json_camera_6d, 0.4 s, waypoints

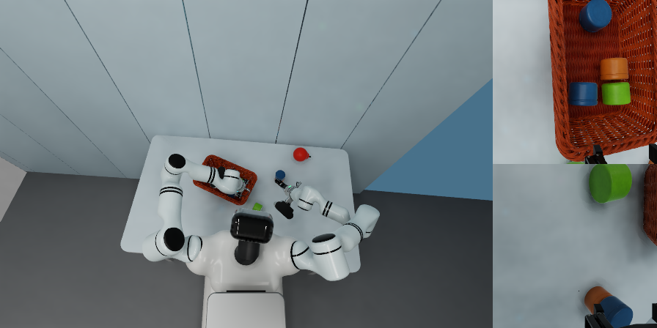R 179 113 1300, -15 -7 99, -71 -69 -16, 61. L -15 124 1268, 13 20 97, 45 -88 12, 61. Camera 1336, 2 -46 -89
{"right": {"position": [0.179, 0.113, 1.300], "rotation": [-0.688, 0.723, -0.057, -0.709, -0.687, -0.157], "gripper": 0.061}, "left": {"position": [-0.015, 0.124, 1.268], "rotation": [-0.881, -0.426, 0.208, 0.455, -0.883, 0.115], "gripper": 0.061}}

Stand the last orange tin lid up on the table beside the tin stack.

{"right": {"position": [0.166, 0.152, 1.281], "rotation": [-0.896, 0.365, -0.254, -0.365, -0.930, -0.051], "gripper": 0.062}, "left": {"position": [-0.054, 0.094, 1.286], "rotation": [-0.888, -0.415, 0.198, 0.442, -0.890, 0.114], "gripper": 0.062}}
